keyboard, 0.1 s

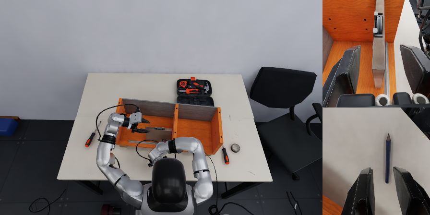R 8 1028 291, 10 99 1, -74 8 -67, 26. L -51 858 434, 90 44 1, 0 2 -100, 45. Camera 1094, 2 84 54, 100 -2 0

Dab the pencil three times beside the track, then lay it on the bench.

-
